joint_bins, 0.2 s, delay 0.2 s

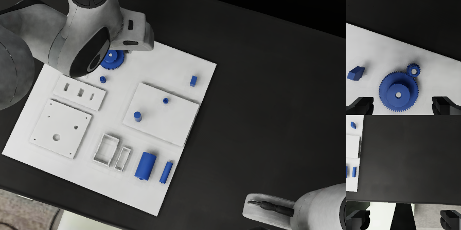R joints 0 -39 -1 -159 0 119 44, 324 -255 306, -2 1 -100, 1 -100 -1, 78. L joints 6 35 -11 -114 12 149 18, 603 189 62, 1 -1 -100, 23 -97 1, 63. Camera 268 -56 1109, 21 6 -98, 28 -96 0

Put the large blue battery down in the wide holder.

128 128 128 128 128 128 128 254 115 118 132 109 125 137 88 255
